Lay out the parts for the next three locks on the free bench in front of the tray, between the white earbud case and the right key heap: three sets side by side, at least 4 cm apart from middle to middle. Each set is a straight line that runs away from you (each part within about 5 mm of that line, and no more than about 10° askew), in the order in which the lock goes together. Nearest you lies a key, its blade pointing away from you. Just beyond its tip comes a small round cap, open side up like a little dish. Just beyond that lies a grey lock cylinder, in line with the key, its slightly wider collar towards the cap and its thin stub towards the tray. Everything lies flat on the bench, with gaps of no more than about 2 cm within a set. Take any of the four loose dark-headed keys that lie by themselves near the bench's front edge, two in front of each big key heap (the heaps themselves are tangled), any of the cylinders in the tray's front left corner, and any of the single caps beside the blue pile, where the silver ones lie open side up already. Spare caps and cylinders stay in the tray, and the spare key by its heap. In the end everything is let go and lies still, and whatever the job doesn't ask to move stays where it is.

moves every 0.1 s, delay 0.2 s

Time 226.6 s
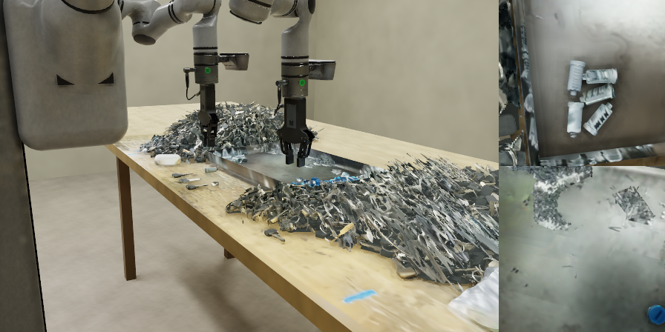C514 R528569504503600504567501426026e502484454 L476563538501600499542499409021e434491569

R499513503 L494496517
R500509500 L497498507
R501506500500499500494 L498500501
R501505499500499500494
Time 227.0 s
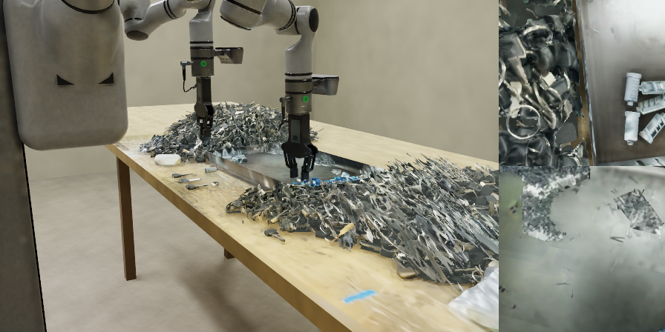C514 R529576506504600504566500425026e499486458 L473560549500600500543500410021e428489575

R500503501500500500485
R500501501500500500488
R500500501500500500493
R500500501500500500493
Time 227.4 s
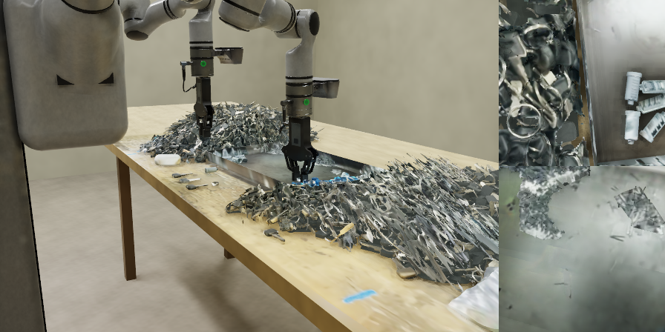C514 R530578506504600504567500426017e499486459 L473560549500600500543500410021e428489575

R500500501500500500493
R500493501
R500486500
R501475500
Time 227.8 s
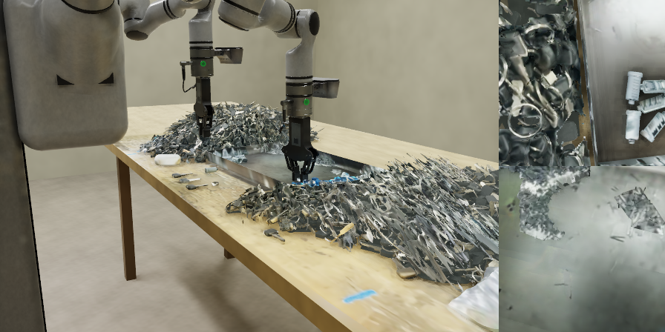C514 R530577506504600504567500426017e499485459 L473560549500600500543500410021e428489575

R501469499
R502479500
R502492500
hold
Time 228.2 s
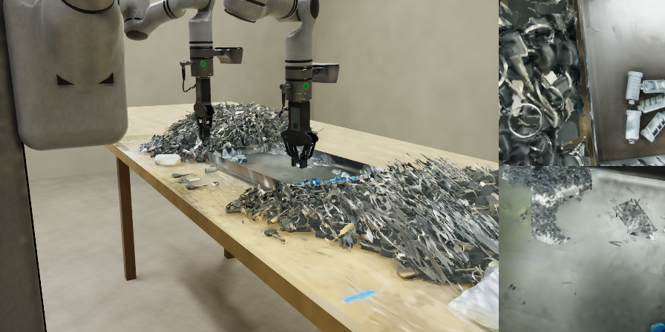C514 R529568506504600504567501426017e501482457 L472560549500600500543500410021e428489576

hold
R492496500
R484493501500502500490
R471495502500503500490
R462498501499504499490
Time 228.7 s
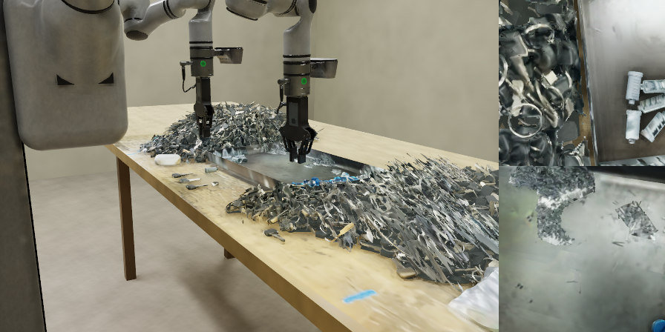C514 R527566507504600504566501425017e501482456 L472560549500600500543500410021e428489576

R450500503499505500490
R444501505499507500490
R440502506500507500490
R438502506500506500490
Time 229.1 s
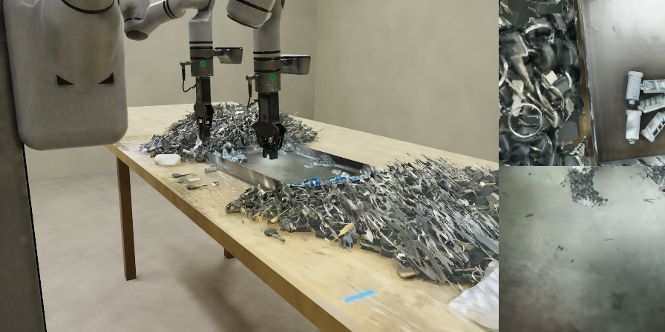C514 R510565509504600504558501419017e501486454 L472560549500600500543500410021e428489576

R442507506499506500490
R445511507499505500490
R460519505500503500490e482518512
R475525502500501500490
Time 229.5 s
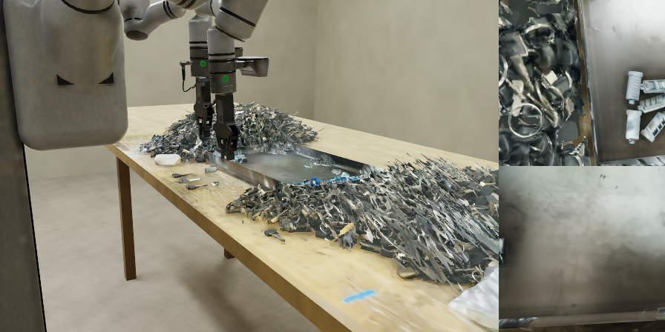C514 R486567512505600503548500412017e497491459 L472560549500600500543500410021e428489576

R490524500
R495519501
R500512500
R500508500e503496500
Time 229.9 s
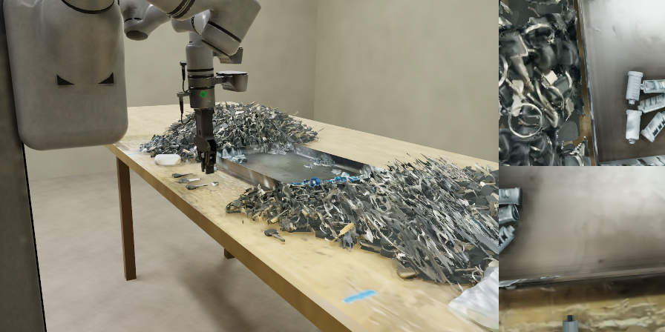C514 R477575513505600503546500411017e492496461 L472560549500600500543500410021e428489576

R501505500e505492501
R502502501
R502500501500501499514
R501500500500501500510
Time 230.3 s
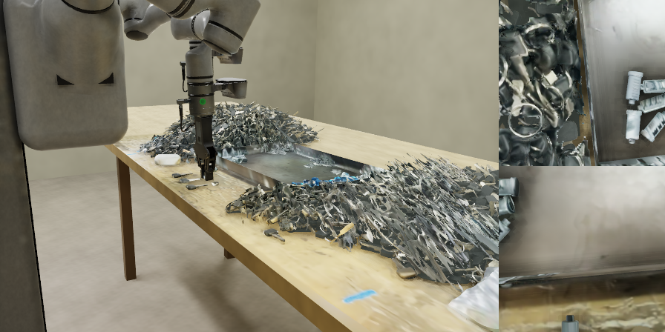C514 R477578513505600503546500411017e492496461 L472560549500600500543500410021e428489576

R501500500500500500508
hold
hold
hold
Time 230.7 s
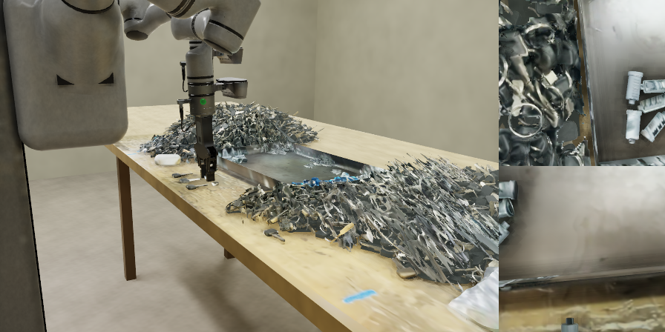C514 R477578513505600503545500411026e492495461 L472560549500600500543500410021e428488575

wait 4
R500491500 L511501504500502500500
R500482500 L521502507
R508472494500494500500 L535503510500504499500
R516467488500489500500 L543505512500506499500
R534474477499484500500 L549511513500507499500
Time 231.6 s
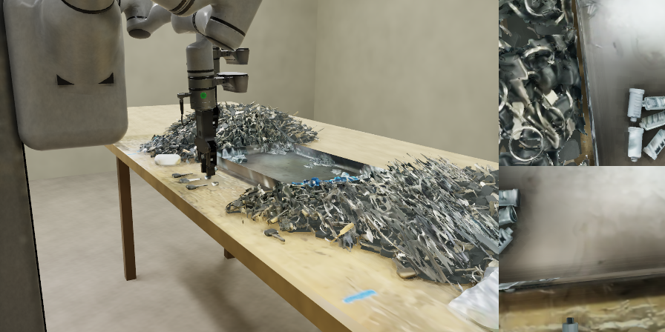C514 R478573512504600503547501412026e494493461 L478561552500600500541500409021e431487573

R545484468499479501500 L550517512500507500500
R552492462498478501500 L535525506500505500500
R551495463498477501500 L520529500500504499500
R550496464498477501500 L506525497
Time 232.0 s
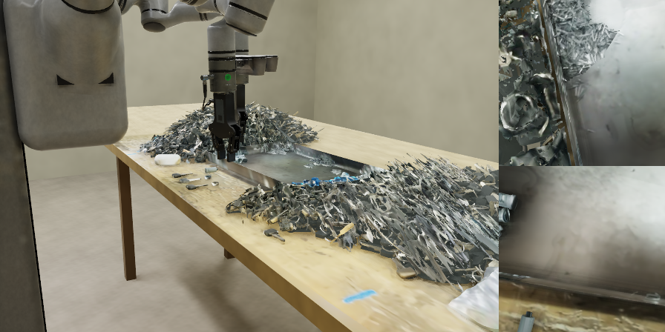C514 R491564503503600503570500428026e502488451 L496566559500600500533500405021e442484564

R550496464499478501500 L502517498
R544496468499483501500 L501511498
R538497472499488500500 L499508499
R527497480499492500500 L499506498
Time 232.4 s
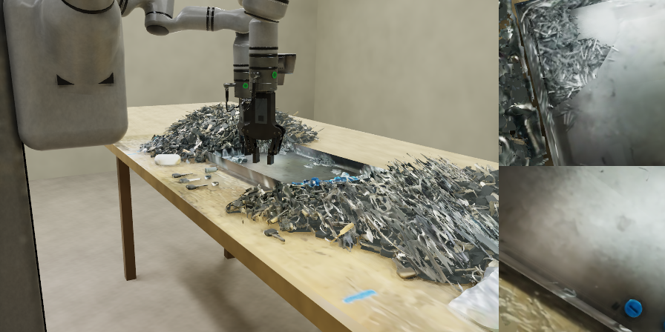C514 R511563489500600501591500458026e508483437 L499575559501600500530500405021e445486559

R520498484499495500500 L498506499
R510499493 L498505498
R503500497 L498504498
L499503499500500500486
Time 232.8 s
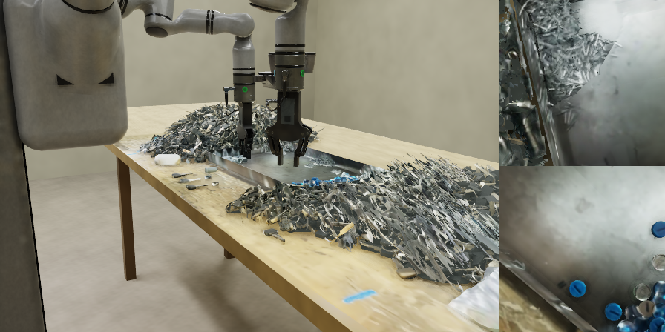C514 R521562481501600499595499469026e510481431 L499577559501600500530500405021e445487559

L500502499500500500486
L500501499500500500491
hold
hold
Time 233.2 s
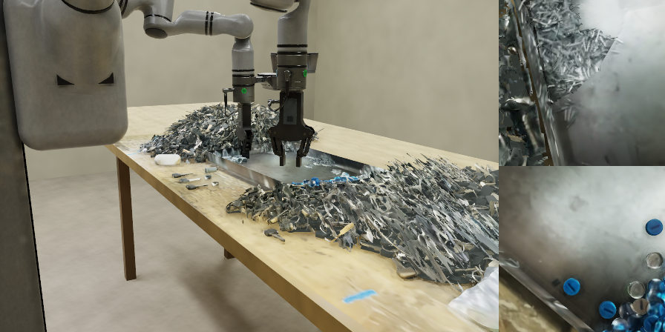C514 R522562481501600499595499469026e510481430 L498577559501600500530500405011e445488559

hold
L500494499
L500487499
L501475501
L502468502
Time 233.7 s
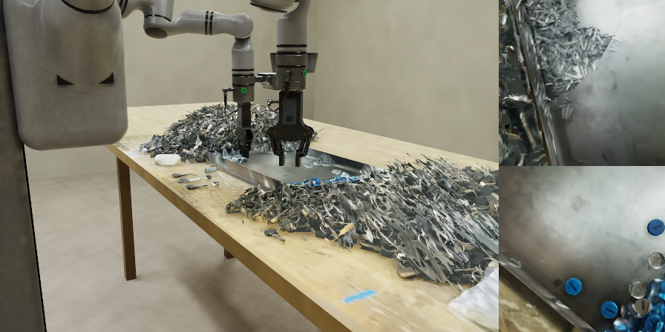C514 R522562481500600500595499469026e510481430 L498576558500600500530500405011e445487559

L502478502
L501491501
L500498500
hold
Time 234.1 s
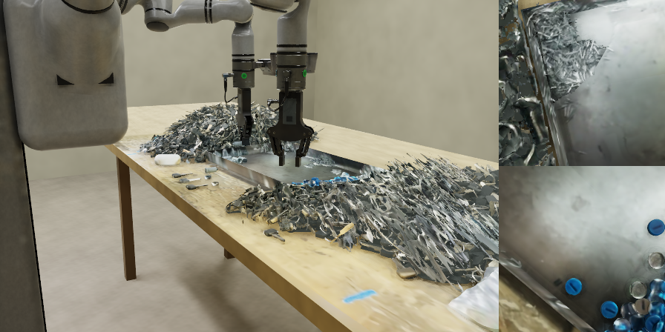C514 R522562481500600500595499469026e510481430 L498568558500600500530500405011e445483561

hold
hold
L497496492500512500490
L494493484500524500490
L491495477500534500490
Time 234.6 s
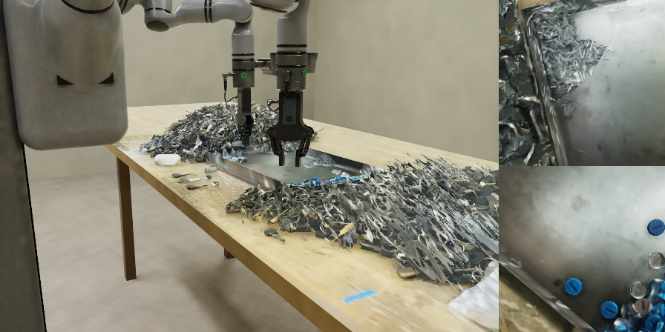C514 R522562481500600500595499469026e510481430 L498567558501600500527500404011e444483562

L489498476501539500490
L490499475500541501490
L491500477500541501490
L491500477500541500490
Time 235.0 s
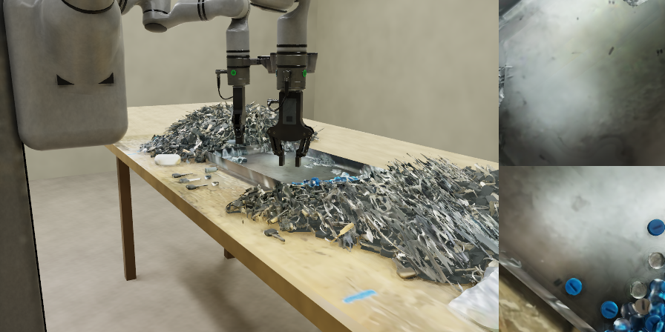C514 R522562481500600500595499469026e510481430 L495565548501600500476500403011e443484563

L491501476500541500490
L491501478500541500490
L491501478500541500490e502506495
L492500478500541500490e503506493
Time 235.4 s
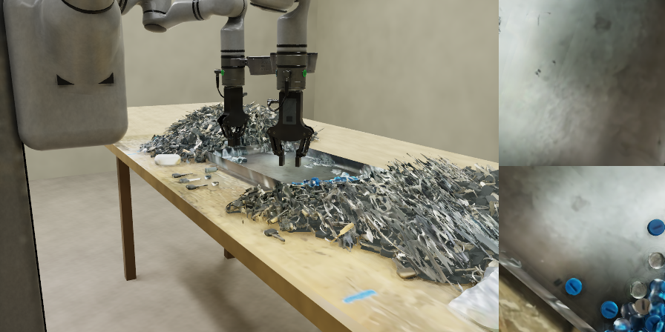C514 R522562481500600500595499469026e510481430 L491565540501600500425500434011e443484563

L492501478500541501490
L492501478500541500490
L491501476500542500490
L491502476500542500490
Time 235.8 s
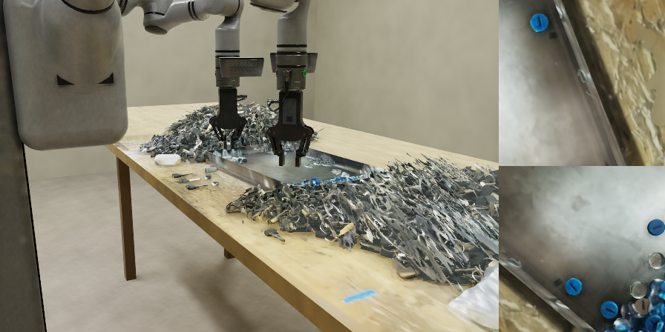C514 R522562481500600500595499469026e510481430 L488565532500600500401500489011e444485561

L492503476500541500490
L492506475500541500490
L491509474500542500490
L492516477500540500504e503512488
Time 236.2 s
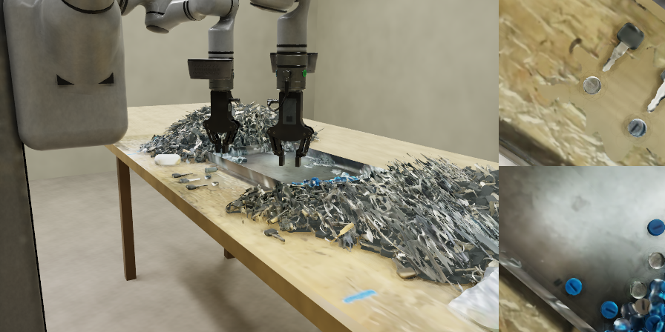C514 R522562481500600500595499469026e510481430 L484566523500600500413500549011e446485558

L493523481500538500500e501516488
L495523489500523501490
L498519494499508501490
L500512498500502500504
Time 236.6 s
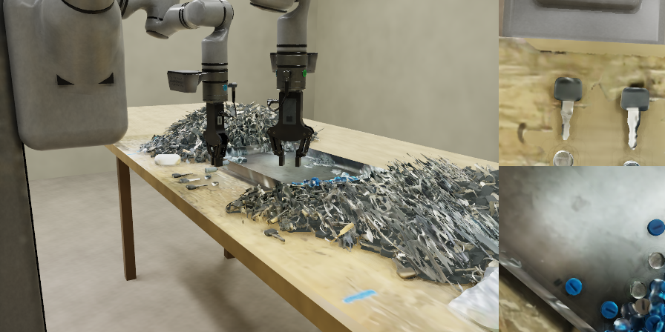C514 R522562481500600500595499469026e510481430 L482573515500600500451500587011e447489554

L499508499
L500505499500501500490
L500504499
L499503499500500500514
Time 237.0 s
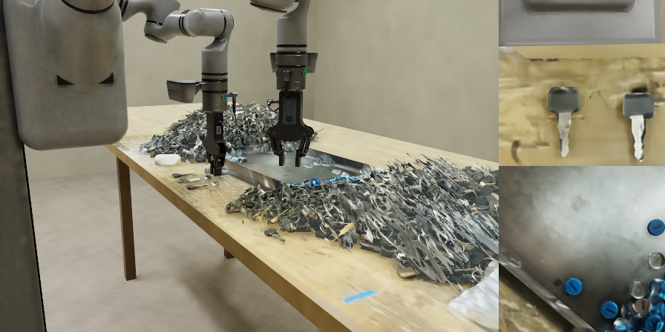C514 R522562481500600500595499469026e510481430 L482577515500600500455500589011e447491553

L499502499500500500511
L499501499500500500509
hold
hold
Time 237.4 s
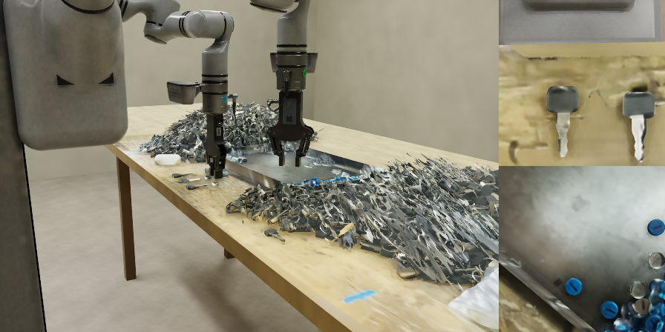C514 R522562481500600500595499469026e510481430 L482578515500600500455500589020e447491553

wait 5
R505501508500494500500 L500489500500499500521
R511503516500488500500 L500478501500497500521
R517505526501478499500 L501469511500480499514
R520507531501469498500 L499466522500464500500
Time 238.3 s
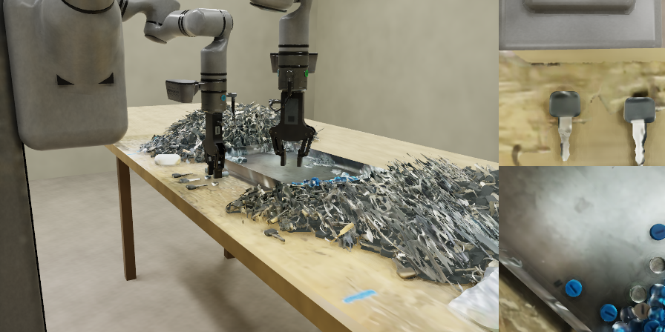C514 R523562482500600500597500475026e510480433 L481576514500600500454500589034e447490554

R521511533501466497500 L497473530500458500500
R519516533501465497500 L496481533500457500500
R514521524500472498500 L495487534500457500500
R508525517500479498500 L496489533501456500500
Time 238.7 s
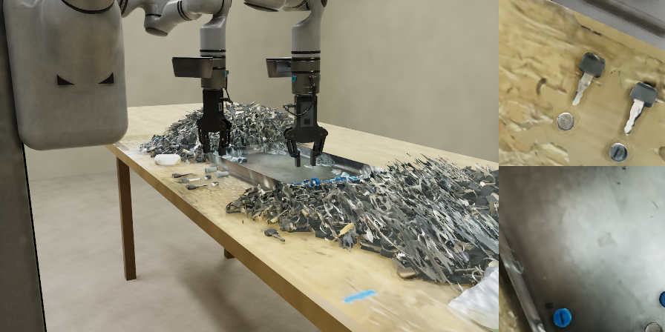C514 R532566494503600502598497521026e507480445 L480564522500600499416501555041e445487559

R503522508500489499500 L496491532501457501500e486507513
R500517503500497500500 L496492531500457500500e485508512
R500511500 L494493531500456500500
R500508500 L495492532500457500500
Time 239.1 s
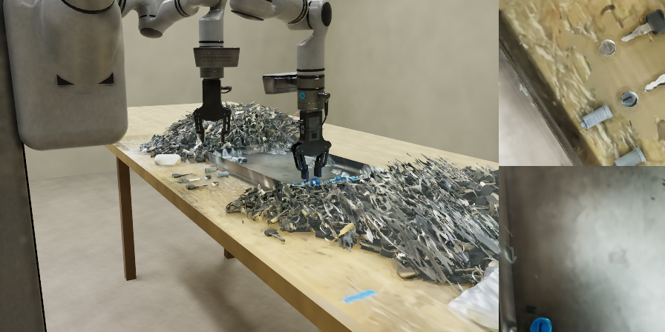C514 R535574500504600504589495545026e503482454 L479560534500600500400500493041e439487566

R500506500500499500494 L496491533500457500500
R500505500500500500494 L495491534500456501500
R500503499499500500485 L494491537501456501500
R500502499499500500488 L494490538501457500500
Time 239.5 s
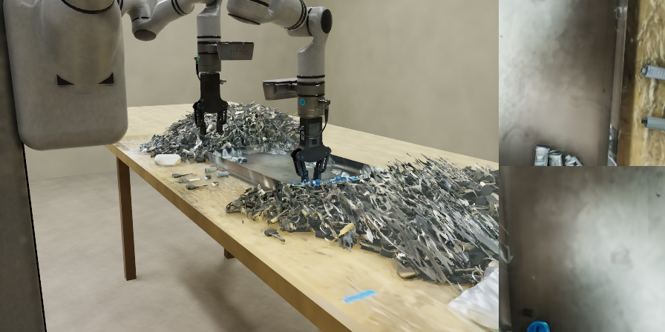C514 R535577500504600504589495545023e502484455 L477557545500600499424500434041e433489571

R499493500500500500493 L495491534500466500500
R499486500500500500494 L495492530500475500500
R501476498500500500494 L497495517500487500500
R501469499 L499498507501496500500e497491506
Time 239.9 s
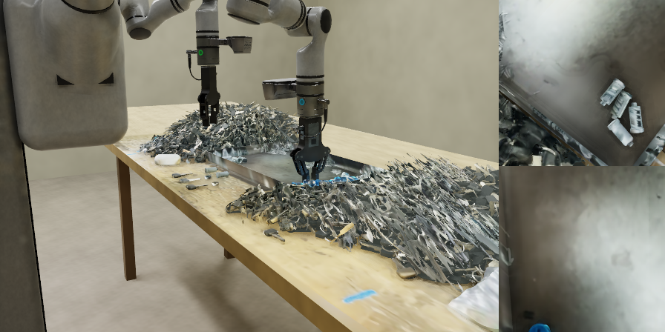C514 R535576500504600504589495545017e502483455 L475553559500600499470500405041e428488575

R502478500 Le499492504
R502492500 L501498502
L501498501
hold
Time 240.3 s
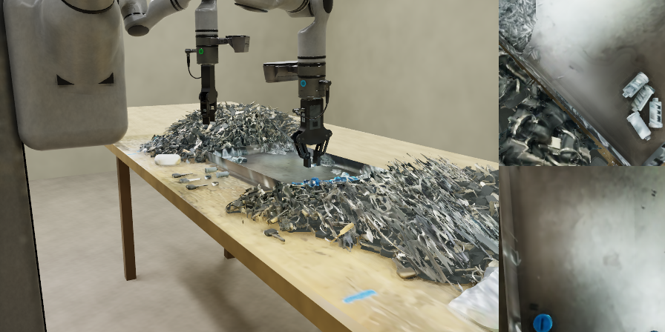C514 R535567500504600504589495545017e504479453 L475553561500600500477500403041e427486577

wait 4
R491497503499504500490
R483494506500508500490
R469494513500515499490
R462497513500522499490
